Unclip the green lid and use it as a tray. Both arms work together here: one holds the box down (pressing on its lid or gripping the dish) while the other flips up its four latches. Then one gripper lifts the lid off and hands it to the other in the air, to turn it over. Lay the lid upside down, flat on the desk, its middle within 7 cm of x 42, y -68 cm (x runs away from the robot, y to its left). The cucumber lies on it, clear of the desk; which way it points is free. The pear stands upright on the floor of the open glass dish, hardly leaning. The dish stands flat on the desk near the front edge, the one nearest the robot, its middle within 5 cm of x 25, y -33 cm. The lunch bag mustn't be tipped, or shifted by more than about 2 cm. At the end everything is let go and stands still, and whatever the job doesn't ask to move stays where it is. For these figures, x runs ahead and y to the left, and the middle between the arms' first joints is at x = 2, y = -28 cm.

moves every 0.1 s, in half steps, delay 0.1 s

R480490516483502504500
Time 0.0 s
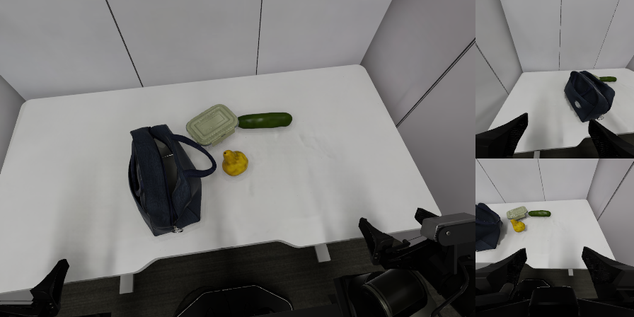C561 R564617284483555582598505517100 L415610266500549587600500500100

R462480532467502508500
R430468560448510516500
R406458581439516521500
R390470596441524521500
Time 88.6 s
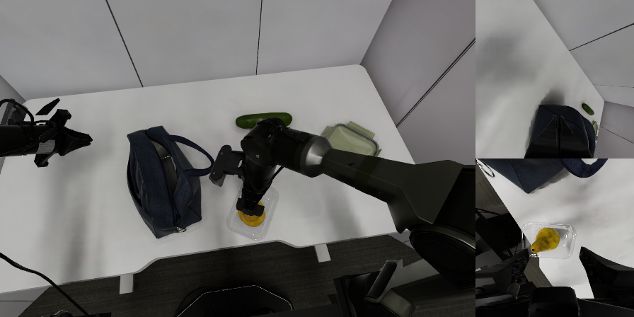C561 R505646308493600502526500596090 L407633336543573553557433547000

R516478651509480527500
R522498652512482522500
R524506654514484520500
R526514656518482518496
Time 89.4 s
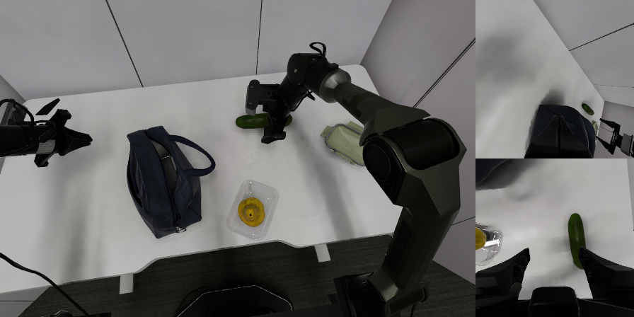C561 R515650357470595510507491599087 L407633336543573553557433547000

R533540591519468512500
R516520552513478508500
R505502527509488507500
R496488514505496505500
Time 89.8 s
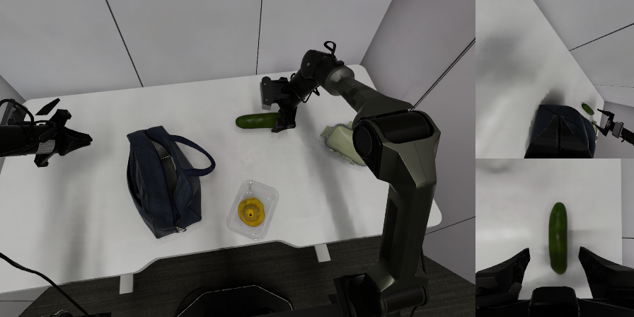C561 R521659370464593512492484598087 L407633336543573553557433547000

R493484511505498505500
R493486509503498504500
R493488507
R493486505
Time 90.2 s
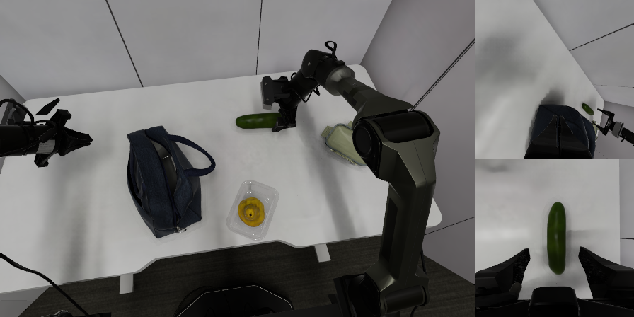C561 R521658370464592513492483598087 L407633336543573553557433547000

R493486505
R493488505
R493488505
R494488503
R494488503
R494488503
R494488503
R494488503
R496488503
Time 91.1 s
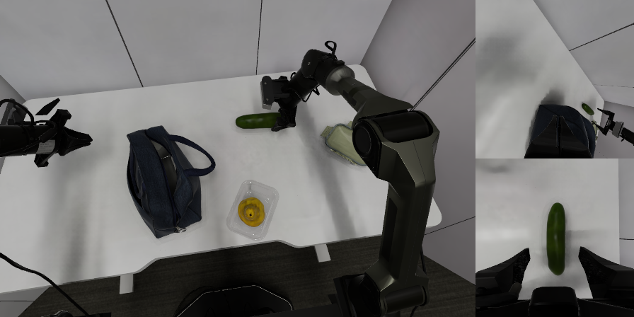C561 R521658371463592513491483598087 L407633336543573553557433547000

R498490504
R500492504
R500492502
R500494502
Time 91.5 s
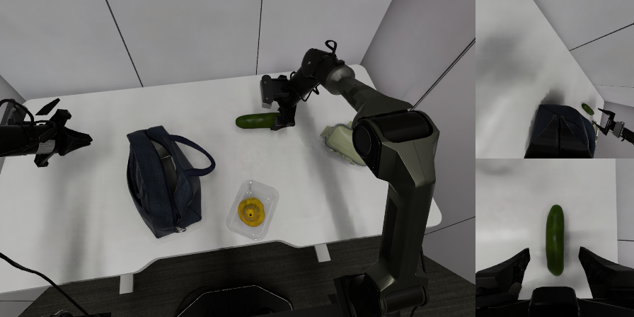C561 R520658371462592513491482598087 L407633336543573553557433547000

R500494502
R502494502
R502494502
R500494502
R500494502
R491516505502502500500
R481536508502504500500
R475552509500506500495
R471562507498506500495
R473560505498504500492
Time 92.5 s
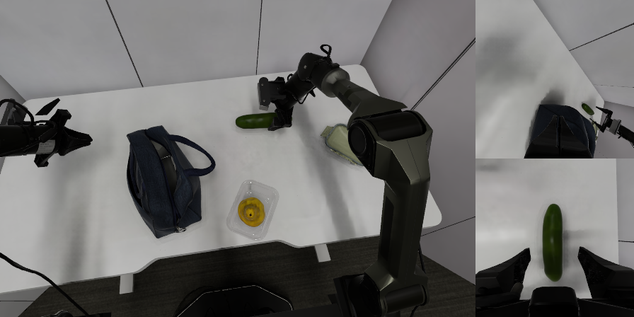C561 R518662373463592515492481598084 L407633336543573553557433547000

R477552505498502500494
R483532504
R489514505
R493502505502502502495
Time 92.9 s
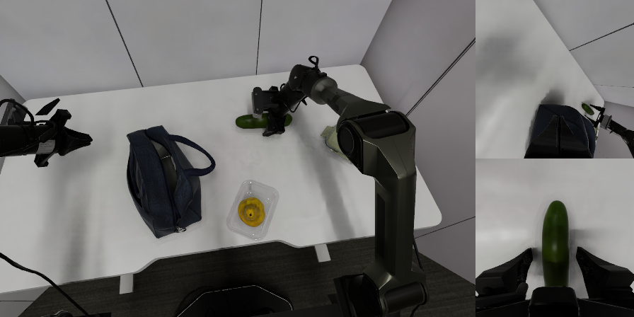C561 R516670373463592514492483598078 L407633336543573553557433547000

R493498505502502502495
R494498503502502502490
R496500502502502500490
R496500502502502500490
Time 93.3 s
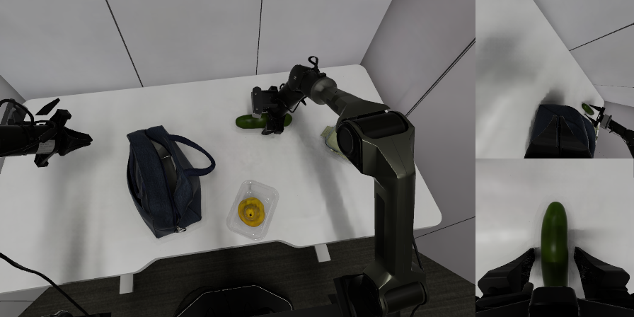C561 R515670373463592514493482598067 L407633336543573553557433547000

R496500500500502500490
R496500498500500500490
R496500498500500500490
R496500498500500500490
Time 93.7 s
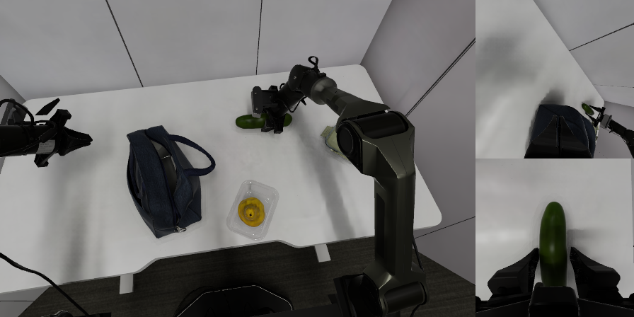C561 R515670374463592515494481598053 L407633336543573553557433547000

R496500498500502500490
R496500498500502500490
R496500498500500500490
R496500498498500500490
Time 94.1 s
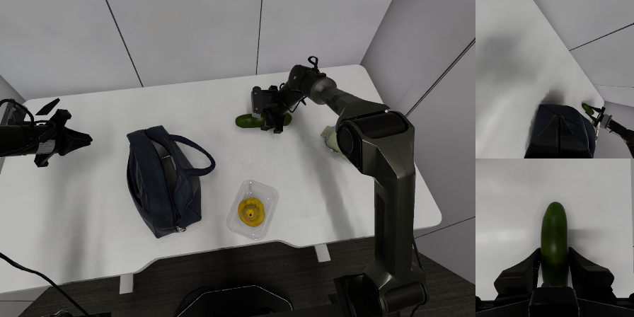C561 R515670374463592515494481598044 L407633336543573553557433547000

R498500498498500500495
R498500498498500500495
R498480498500502500495
R498460496500502500505
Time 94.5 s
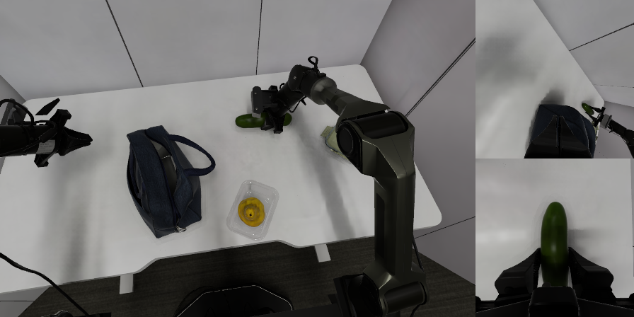C561 R515670374463592515494481598044 L407633336543573553557433547000

R504434486
R507412479
R506432483
R506464487
